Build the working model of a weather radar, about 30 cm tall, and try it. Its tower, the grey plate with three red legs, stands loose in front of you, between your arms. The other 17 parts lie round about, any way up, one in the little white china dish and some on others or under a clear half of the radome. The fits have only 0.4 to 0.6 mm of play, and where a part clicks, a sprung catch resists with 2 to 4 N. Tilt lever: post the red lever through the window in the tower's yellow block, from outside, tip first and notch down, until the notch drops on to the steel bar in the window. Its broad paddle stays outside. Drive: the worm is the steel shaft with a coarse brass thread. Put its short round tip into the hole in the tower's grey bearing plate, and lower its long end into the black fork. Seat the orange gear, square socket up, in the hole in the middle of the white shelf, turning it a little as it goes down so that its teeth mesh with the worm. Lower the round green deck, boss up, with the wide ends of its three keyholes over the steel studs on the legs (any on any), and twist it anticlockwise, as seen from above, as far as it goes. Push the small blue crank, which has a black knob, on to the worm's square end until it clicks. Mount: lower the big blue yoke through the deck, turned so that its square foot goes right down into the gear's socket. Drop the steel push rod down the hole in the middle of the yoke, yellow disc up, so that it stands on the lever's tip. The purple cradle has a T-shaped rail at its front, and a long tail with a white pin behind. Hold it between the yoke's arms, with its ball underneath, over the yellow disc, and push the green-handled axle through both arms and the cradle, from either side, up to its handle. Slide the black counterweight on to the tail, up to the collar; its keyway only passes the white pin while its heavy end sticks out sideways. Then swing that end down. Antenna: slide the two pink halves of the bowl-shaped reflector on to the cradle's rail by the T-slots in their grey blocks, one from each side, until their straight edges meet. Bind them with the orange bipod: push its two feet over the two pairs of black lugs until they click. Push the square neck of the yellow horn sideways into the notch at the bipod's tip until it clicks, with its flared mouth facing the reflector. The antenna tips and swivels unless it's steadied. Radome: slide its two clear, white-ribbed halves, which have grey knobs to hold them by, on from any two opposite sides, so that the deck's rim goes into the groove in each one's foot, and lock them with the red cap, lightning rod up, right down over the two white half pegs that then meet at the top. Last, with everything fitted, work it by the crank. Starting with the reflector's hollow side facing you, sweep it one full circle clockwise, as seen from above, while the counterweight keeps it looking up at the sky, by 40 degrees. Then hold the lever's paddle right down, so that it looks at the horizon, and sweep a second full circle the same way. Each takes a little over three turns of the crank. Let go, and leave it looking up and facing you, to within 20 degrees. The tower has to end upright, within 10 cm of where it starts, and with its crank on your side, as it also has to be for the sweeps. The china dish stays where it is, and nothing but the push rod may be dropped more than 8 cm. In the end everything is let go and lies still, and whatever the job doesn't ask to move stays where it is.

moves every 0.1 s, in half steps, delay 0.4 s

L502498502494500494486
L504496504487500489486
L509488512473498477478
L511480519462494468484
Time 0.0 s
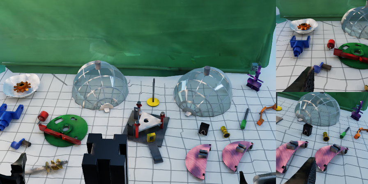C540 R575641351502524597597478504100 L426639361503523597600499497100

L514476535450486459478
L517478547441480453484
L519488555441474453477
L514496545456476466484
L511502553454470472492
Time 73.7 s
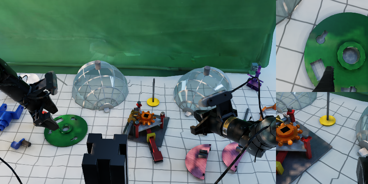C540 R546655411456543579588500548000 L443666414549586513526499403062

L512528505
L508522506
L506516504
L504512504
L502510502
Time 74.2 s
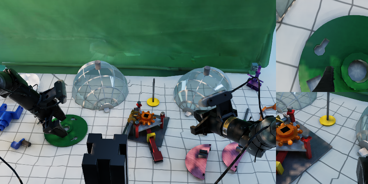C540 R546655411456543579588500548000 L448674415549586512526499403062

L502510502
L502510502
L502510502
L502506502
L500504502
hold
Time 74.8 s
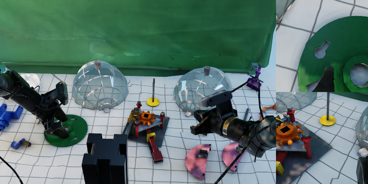C540 R546655411456543579588500548000 L448675416549586513526500403062

hold
hold
L500498500500500500471
L500500500500500500471
L500500500500500500483
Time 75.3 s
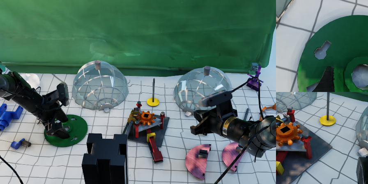C540 R546655411456543579588500548000 L449676416549586513526500403062

L500500500500500500493
L500500500500500500493
L500500500500500500493
hold
hold
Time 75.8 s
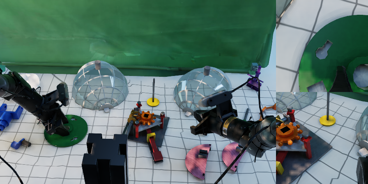C540 R546655411456543579588500548000 L448676416549586513526500403040

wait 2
R498492494500498500500 L500492500
R497486486502496500500 L500484500
R481484487504484500500 L504466502
R465482490508472500500 L506446504
R436490495510450501500 L520418507496496504490
R414500505512434501500 L530396508494492508490
R404522501508424504500 L553394511493482512490
R403540493504420504500 L569398512491474517490
R421554492500430502500 L589416515491464517490
R436562493498440502500 L601430517493458516490
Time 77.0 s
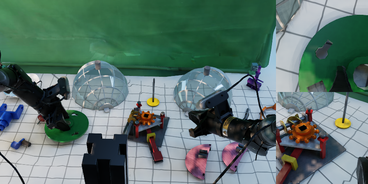C540 R540654409443540571578499563000 L451670417548587512527498404040

R452558501498460500500 L613440518501452512490
R464552508498474500500 L621448517505450510490
R476536507500486500500 L627454511508448502490
R484522507502494500500 L629454509512448497490
R490508503 L624466505515450489490
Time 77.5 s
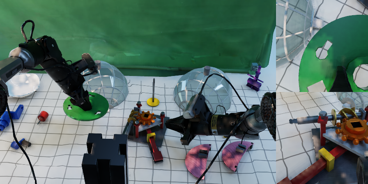C540 R524667409414538535538500592000 L471652420534593516548497412040

R492498502 L620480503519452485490
R492494504 L600506503519462483490
R494494504 L584526501517470483490
R494494504 L554534505513480487490
R494494504 L530536508509486489490
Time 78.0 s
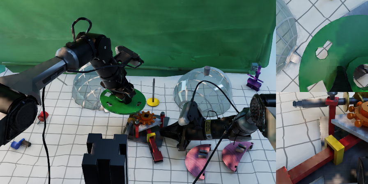C540 R522673409413539530534502594000 L499647419527592530574500433040

R494494504 L513524511508492494490
R496496504 L505510512508496496490
R498496502 L501496512508498498490
L501490512508500498490
L503486512508500498490
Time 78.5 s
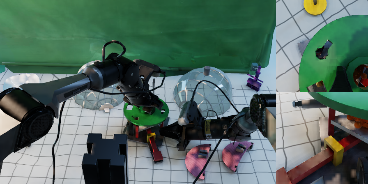C540 R521673410413538530533501594000 L511656417528588538583498444040

L503486510506500498490
L501486510506500498490
L501486510506500498490
L500488508506500498490
L500488508
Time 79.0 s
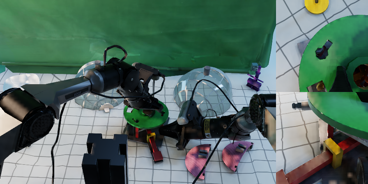C540 R521672410413538530533501594000 L511658418528588539583498444040

L498490504
L498492502
L500494502
L500494500
hold
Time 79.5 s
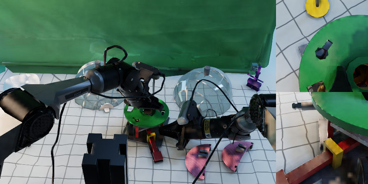C540 R521672410413538530533501594000 L511657419528587540583499444040

hold
hold
hold
hold
L496502502
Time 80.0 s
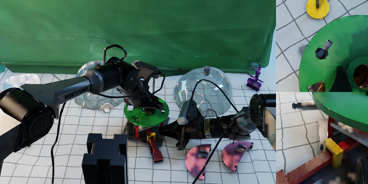C540 R521672410413538530533501594000 L511656419529587541583499444040

L494502506502498498490
L496502504
L498502504
L498504502
L498508502
L498510502
L498510500
L496510500
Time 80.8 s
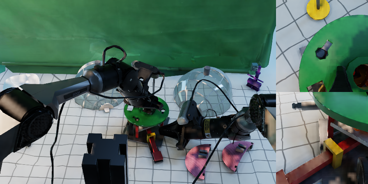C540 R521672410413538530533501594000 L511657419529586542583499444040

L496510500
L496508500
L496508500
L496508498
L496506498
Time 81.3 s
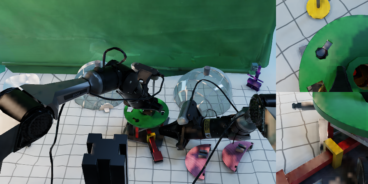C540 R521672410413538530533501594000 L511658419530586542583499444040

L496508498
L496508498
L496508498
L496506498
L498510500
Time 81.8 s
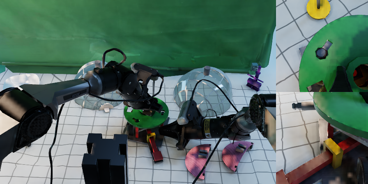C540 R521672410413538530533501594000 L511658419530585543583499444040

L500512502
L500516504
L500520504
L500518504
L500516502
L500510502
L500508502
L500508502
L500508502
L500506502
hold
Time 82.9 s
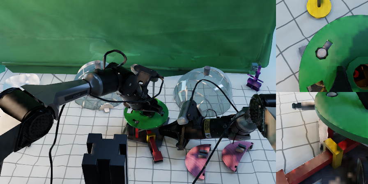C540 R521672410413538530533501594000 L511660419530586542583498444040

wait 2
R500510500
R498520500
R498526500
R500532500
R500534498
R500532498
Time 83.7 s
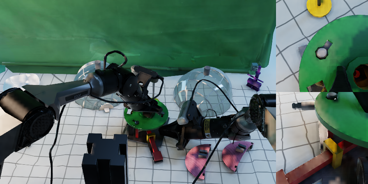C540 R521672410413538531533500594000 L511660419530586542583499445040

R500528500
R500528500
R502528498
R502528496
R504528496
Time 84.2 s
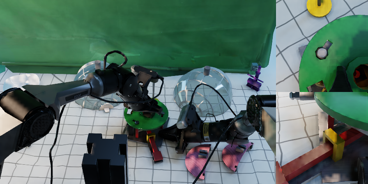C540 R521676410412537531533500594000 L511660419530586542583499445040

R504528496
R504528496
R504528496
R504526496
R504526496
R504526496496500494500
R504526494496500494500 L502500498500496500490
